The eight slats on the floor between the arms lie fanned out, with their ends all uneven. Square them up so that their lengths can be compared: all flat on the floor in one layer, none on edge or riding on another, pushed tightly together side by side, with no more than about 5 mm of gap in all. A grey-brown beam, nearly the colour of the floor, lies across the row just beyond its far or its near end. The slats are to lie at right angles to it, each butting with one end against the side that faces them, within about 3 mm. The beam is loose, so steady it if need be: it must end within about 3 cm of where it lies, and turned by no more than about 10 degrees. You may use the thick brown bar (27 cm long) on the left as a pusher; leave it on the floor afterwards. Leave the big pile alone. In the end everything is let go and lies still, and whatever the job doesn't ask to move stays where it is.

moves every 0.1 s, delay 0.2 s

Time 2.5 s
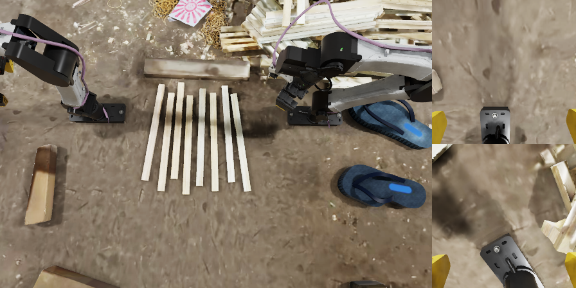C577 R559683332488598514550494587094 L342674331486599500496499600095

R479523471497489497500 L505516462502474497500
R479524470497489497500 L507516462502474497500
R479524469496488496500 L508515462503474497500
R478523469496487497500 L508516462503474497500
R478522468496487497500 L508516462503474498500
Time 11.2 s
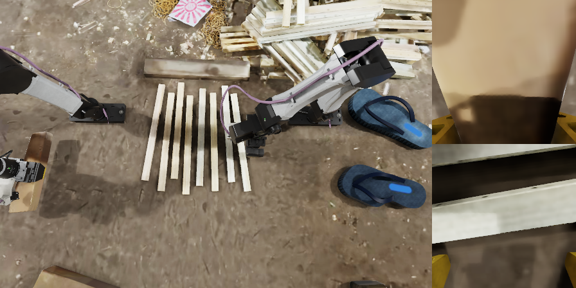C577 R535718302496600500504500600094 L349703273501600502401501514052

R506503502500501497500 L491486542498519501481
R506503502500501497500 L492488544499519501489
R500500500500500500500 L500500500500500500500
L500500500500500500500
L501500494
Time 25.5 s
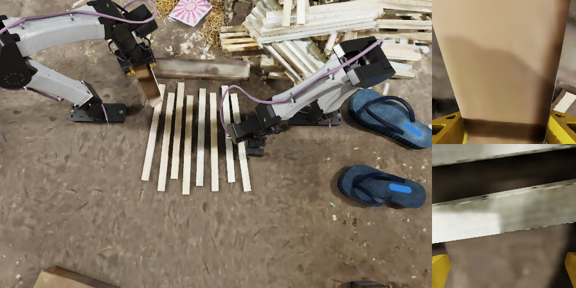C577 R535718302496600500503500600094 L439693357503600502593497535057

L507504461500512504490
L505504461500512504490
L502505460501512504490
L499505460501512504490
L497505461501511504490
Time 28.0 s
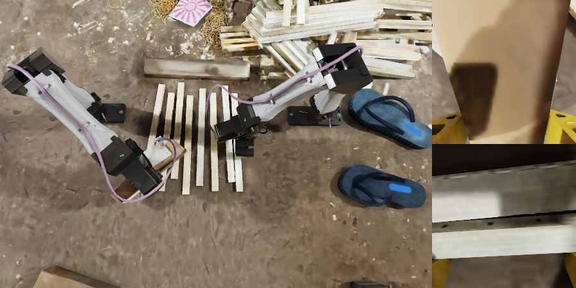C577 R526718302505600499502501600094 L447697269501600499563498422057

R452492503501501509500 L515507470504529500490
R452492503501501509500 L514508471504529501490
R452493503501500509500 L514508472505530501490
R453493504501500509500 L513509472505530501490
R450493504500500510500 L512509472505530501490
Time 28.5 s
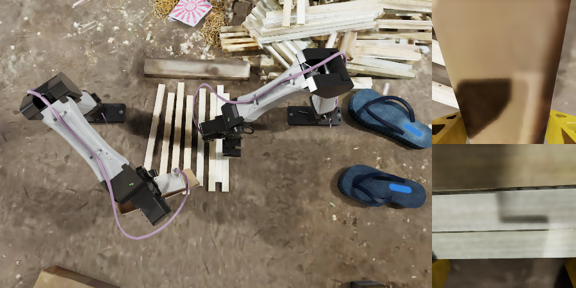C577 R516718301506600499503501600094 L455698252503600497533496406057

R447493504500500511500 L512509472505530501490
R446493504500500511500 L509517482506525502490
R444494504501500512500 L507524492506520502490
R446494504501500513500 L501530506506513503490
R449494504501500513500 L499530511505508502490
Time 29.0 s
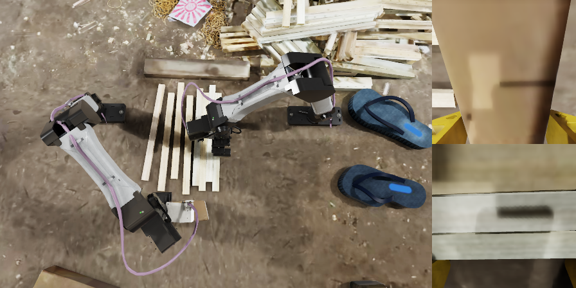C577 R508718302509600499504501600094 L461700238504600495499495400057

R453494504501500513500 L500528512504504501490
R455494504501500513500 L501525510503502501490
R456494505501500514500 L503519507
R456495505501500514500 L503517505
R455495505500500514500 L503517506
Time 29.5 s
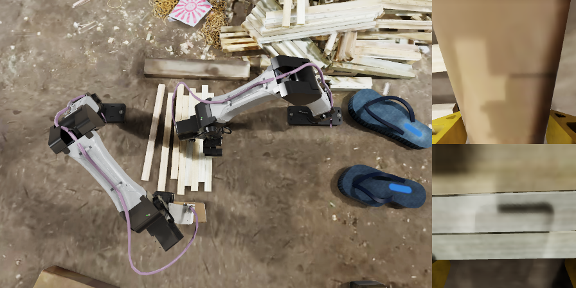C577 R502718302511599499503501600094 L460707239501600499489499401057

R454495505500501515500 L502517508503499501490
R454495505500501515500 L501518508503499501490
R455495505501500515500 L501518509503499501490
R458495505501500515500 L500517509504499501490
R461495504501500515500 L501515509504499501490
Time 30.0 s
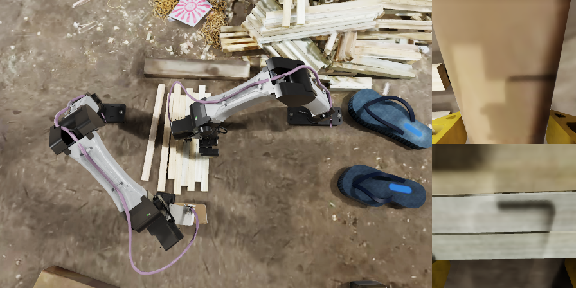C577 R499718302511599499504501600094 L461709238502600497488498401057

R463495504501500515500 L501513508503499501490
R463495505501500515500 L501513509504499501490
R463495505501500515500 L501513509504499501490
R463495504501500515500 L501512509504499501490
R465495504500500514500 L501508508503499501490
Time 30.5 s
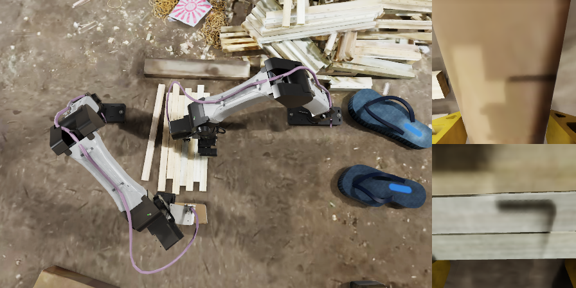C577 R497718302511599499504501600094 L461710239502600497488498401057

R471496503500500512500 L501508507503499501490
R480496501500500509500 L501508507503499501490
R490497499500500505500 L501508507503499501490
R497497498 L501507507
R501498498 L501507507
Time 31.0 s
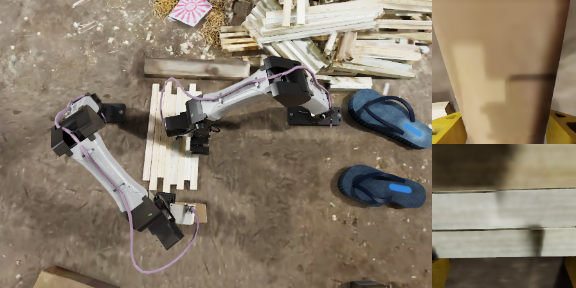C577 R489718303499600500504500600094 L461711239502600498488498401057

R503498498 L501507506
R503498498 L501507506
R503498498 L501507506
R503498498 L501507506
R503498498 L501507506
R503498498 L501507506
R503498498 L501507506
R503498498 L501507506
R503499498 L501507506
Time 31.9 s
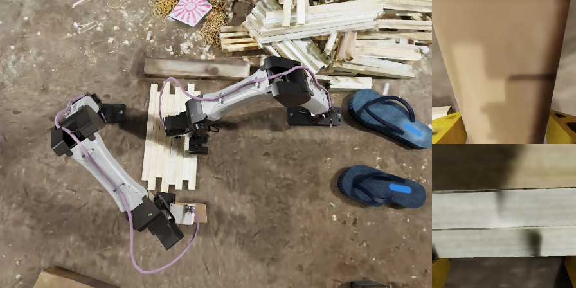C577 R487717304498600500504500600094 L461711239502600498488498401057

R503499499 L501507506
R512498501 L501495506
R522497502 L501483507
R522494516 L502484514
R518489530 L501484520
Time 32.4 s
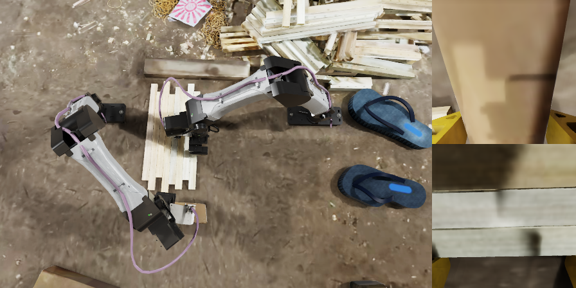C577 R488718304497600500504500600094 L461711239502600498488498401057

R509500533 L500485521
R507515533 L497485523
R510518519500498497500 L497485528
R511514508501497497500 L498485528501499500490
R511510502501497496500 L498485528
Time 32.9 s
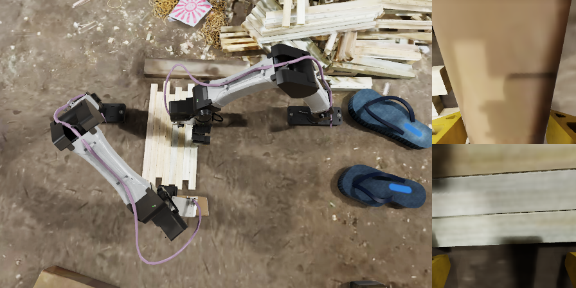C577 R490717314495600499507501600094 L462711246501600499490499401057

R512510501501497495500 L498485528
R514509500500497495500 L498485528
R514509500500498495500 L497485529
R513509500500498495500 L497485530
R512508501501499495500 L497485531
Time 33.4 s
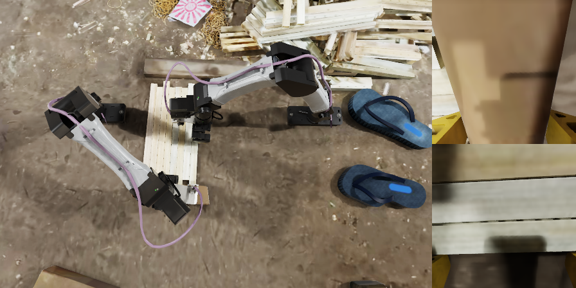C577 R489718315493600499505501600094 L462711254501600498491498400057

R511508501501500495500 L498485531
R511508501501500495500 L498485532
R511508501500501495500 L498485532503500499490
R511507501500501495500 L497486533503500499490
R511507501500501495500 L497486530504500499490
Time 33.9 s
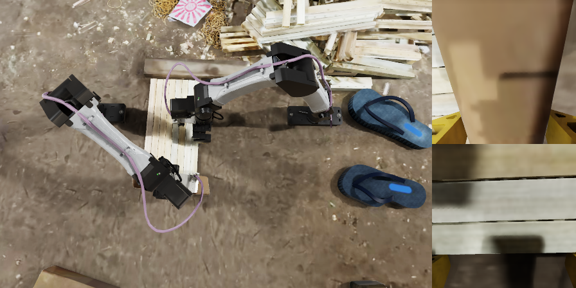C577 R490718315493600500504500600094 L463711262500600497491497400057

R511507501500501495500 L497486529505500499490
R511507501500501495500 L497488520506500499490
R511507501500501495500 L496490512507500499490
R511507501500501495500 L496491504507499500490
R511507501500501496500 L496493498507499499490
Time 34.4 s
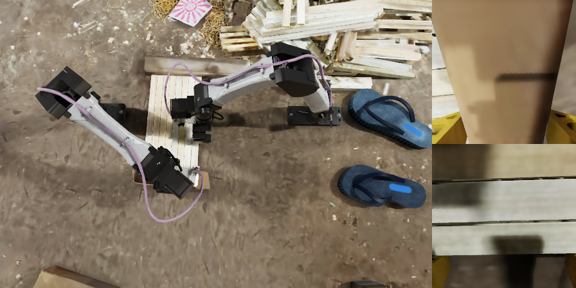C577 R490718315493600500504500600094 L463711265501600493490493401057

R511507501500501496500 L496494494507499499490
R510507501500501495500 L496494491506499499490
R511507501500501495500 L497494490504499500490
R510507501500501495500 L496495488
R510507501500501495500 L496495487
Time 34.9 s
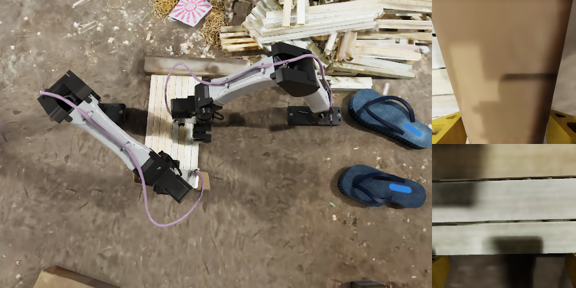C577 R490718315493600500504500600094 L463711265501600499491499400057

R510507501500501495500 L496498486
R510507501500501495500 L496500485
R510507500500501495500 L496503484
R510507500500501495500 L496503484
R510507500500501495500 L496502485
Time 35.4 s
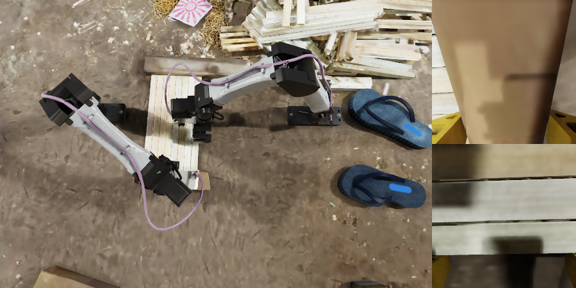C577 R490718315493600500504500600094 L463711265502600502491502400057

R510507501500501495500 L496502485497499500490
R510507501500500495500 L496503485497499500490
R510507501500500495500 L495503485497499500490
R510507500500501495500 L495503485497499500490
R510507500500501495500 L496503486497499501490
R510507500500501495500 L496503486496499501490
R510507501500501495500 L496503486496499501490
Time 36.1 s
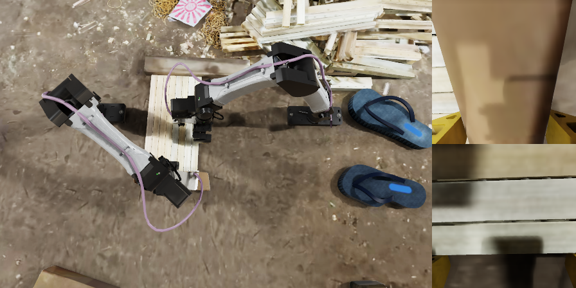C577 R490718315493600500503500600094 L463711265502600504491504400057

R510507501500501495500 L496503486496499501490
R510507501500501495500 L496503486496499501490
R510507500500500495500 L496503486496499501490
R510507500500500495500 L496503486496499501490
R508503501500501495500 L496503486496499501490
R505498501500501495500 L496503486496499501490
R501498504500501495500 L496503486496499501490
R495498505500500496500 L496503486496499501490
R488498506 L496503486496499501490
R486498507 L496503486496499501490
R484498508 L496503486496499501490
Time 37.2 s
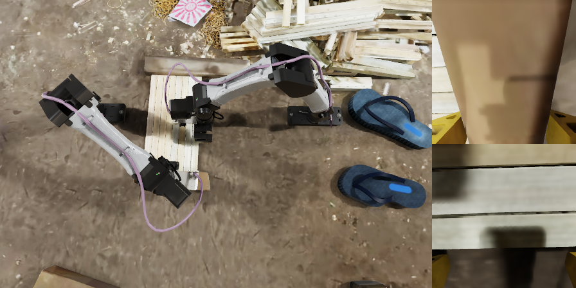C577 R491718315498600500503500600094 L463711265503600504491504401057

R482497509 L496503486496499501490
R481497509500501503500 L496503486496499501490
R480497509500500503500 L496503486496499501490
R482498507500500504500 L496503486496499501490
R484498505500500504500 L496503486496499501490
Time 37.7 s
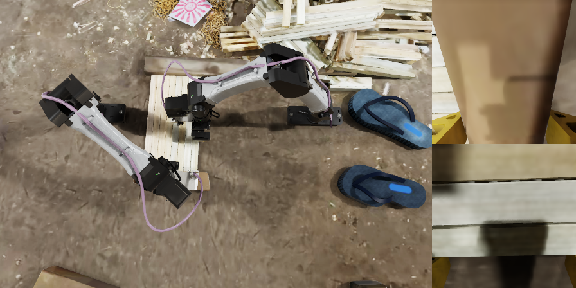C577 R490718317502600500503500600094 L463711265503600504491504401057

R485498504500500505500 L496503486496499501490
R485498504500500505500 L496503486496499501490
R485498505500500505500 L496503486496499501490
R485498504500500505500 L496503486496499501490
R485498504500500505500 L496503486496499501490
R486498504500500505500 L496503486496499501490
R487498504500500505500 L496503486496499501490
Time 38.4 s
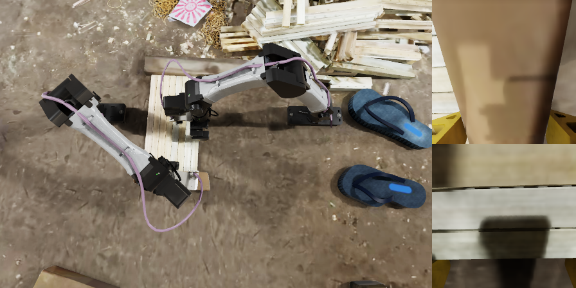C577 R489718317503600499503501600094 L463711265503600504491504401057

R487498503501500506500 L496503486496499501490
R489498502501500505500 L496503486496499501490
R489499502501500505500 L496503486496499501490
R489498502501500505500 L496503486496499501490
R490499502501500505500 L496503486496499501490
R490499502501500505500 L496503486496499501490
R490499502501500505500 L496503486496499501490
R490499502501500505500 L496503486496499501490
R490499502501500505500 L496503486496499501490
R490499502501500505500 L496503486496499501490
R490499502501500505500 L496503486496499501490
R490499502501500505500 L496503486496499502490
R487498503501499505500 L496503486496499502490
R484498504501499505500 L496503486496499501490
R483498505501499505500 L496503487496499501490
R483498505501499505500 L496503487496499501490
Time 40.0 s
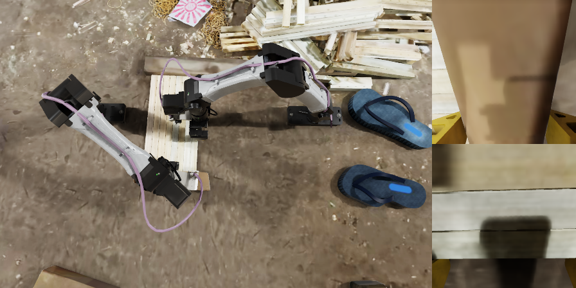C577 R489718317503600499504501600094 L463711265503600504491504401057

R486498504501499505500 L496503487496499501490
R489498503501499504500 L496503487496499501490
R490498503501500504500 L496503487496499501490
R490498503501500504500 L496503486496499501490
R490498502501500504500 L496503486496499501490
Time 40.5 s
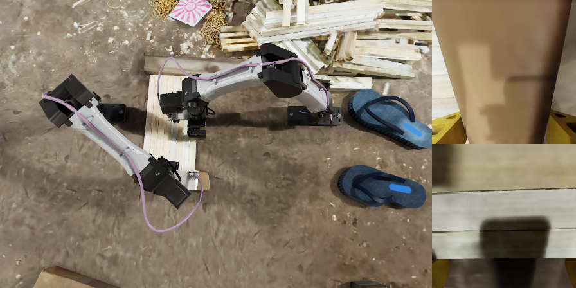C577 R487718318503600498503501600094 L463711265503600504491504401057

R490498503501500504500 L496503486496499501490
R490498503501500504500 L496503486496499501490
R490498502501500504500 L496503486496499501490
R490498502501500504500 L496503486496499501490
R490498503501500504500 L496503486496499501490
R490498503501500504500 L496503486496499501490
R490498503501500504500 L496503486496499501490
R498498502501500504500 L496503486496499501530
R505498501501500504500 L496503486496499501530
R512498500501500504500 L496491486496500501526
R519497499501500503500 L496471490496501501500
R529489498 L500454494496501500500
R539482496 L501444497497500499500
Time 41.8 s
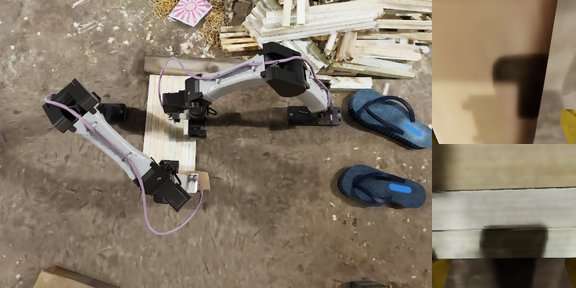C577 R487718318498600499503501600094 L462714262501600503492503400086

R544471495500501499500 L501439493497501498500
R544460494499501504500 L500435490496501498500
R539450493499502509500 L498436484496501498500
R534446492499502512500 L493440484
R528457492499502510500 L490456492
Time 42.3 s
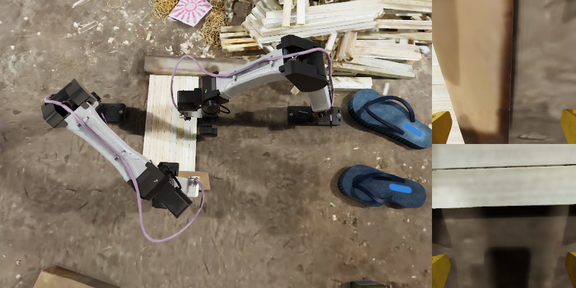C577 R496714319492600501503500600094 L464701258501600501492501400086

R527470493499502505500 L489473501
R525482492499502501500 L490487508503500503500
R524487491499502499500 L493489508502500502500
R524486491499502499500 L495489506
R524484491499501500500 L497489503
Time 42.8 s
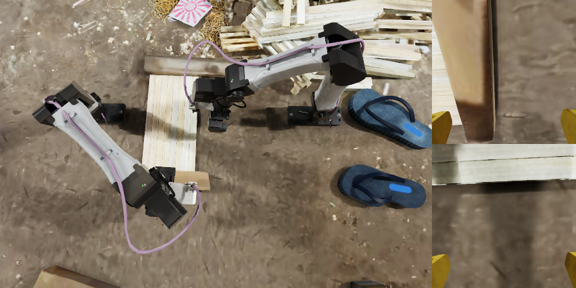C577 R500701320477597501504500600094 L463691254502600500492500400086

R524483492 L499490501
R523485492499501499500 L501490500
R522488491 L501491499
R522492491499501497500 L501492499
R521493491498501496500 L501493499
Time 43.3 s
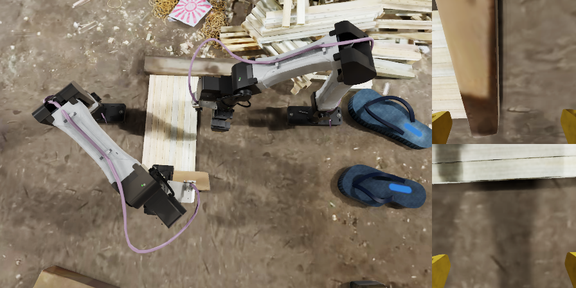C577 R502698320473596502505499600094 L462690255500600502492502400086

R520494492498501496500 L501495499
R520493492498501497500 L501498500
R520493492498501497500
R518494493498501496500
R514497495499501496500
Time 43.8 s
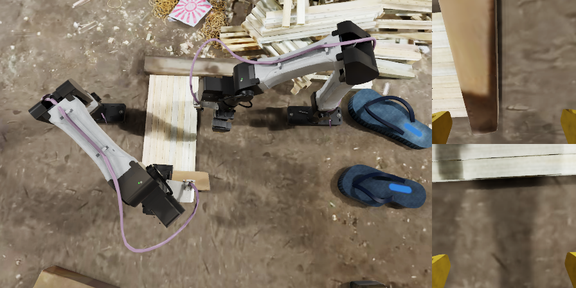C577 R503697319472596502505499600094 L462688255502600500492500400086

R511502497499500496500
R507503498499500497500
R504502499
hold
hold
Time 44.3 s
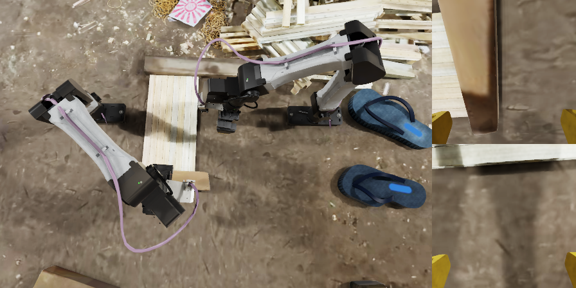C577 R507696318475597502506500600094 L462688255502600500492500400086

hold
hold
hold
hold
hold
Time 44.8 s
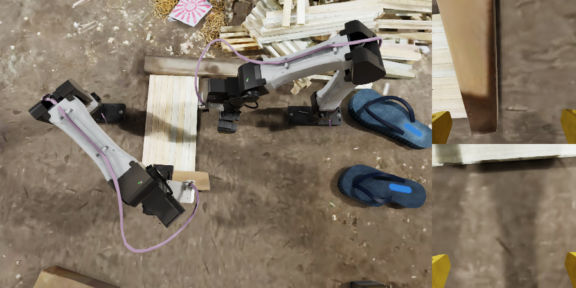C577 R507696318476597501506500600094 L462688254502600499492500400086

hold
hold
hold
hold
hold
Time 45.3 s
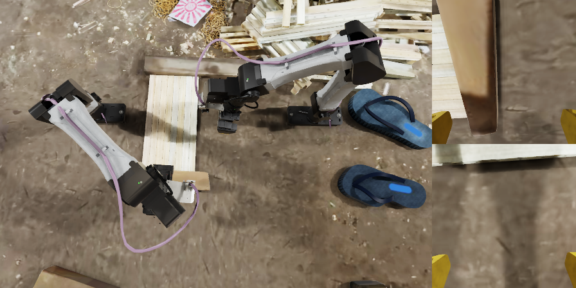C577 R507696318476597501506500600094 L462688254502600499492500400086

hold
hold
hold
hold
hold
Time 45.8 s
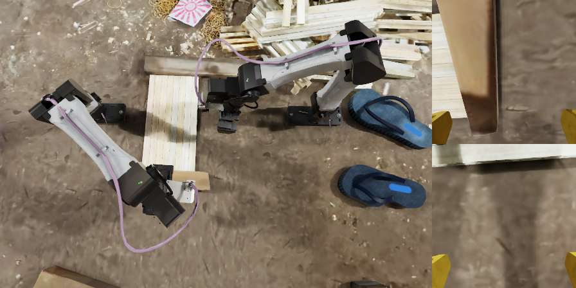C577 R507696318475597501506500600094 L462688254502600500492500400086

done
